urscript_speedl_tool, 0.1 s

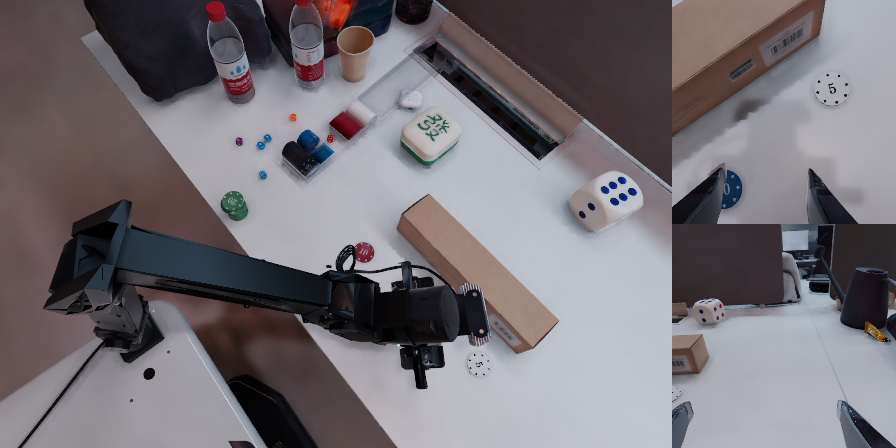R 226 595 -211, 77 5 63, 63 3 -77, 88. L 145 659 113, 56 82 11, 7 8 -99, 51. Camera 747, 0 92 39, 100 0 0

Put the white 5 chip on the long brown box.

speedl(in_tool([0.000, 0.000, 0.000, 0.00, 0.00, 0.00]), a=5) # right
rq_move(1) # right
speedl(in_tool([0.123, 0.112, 0.182, -0.31, -0.55, 0.21]), a=5) # left
rq_move(109) # left
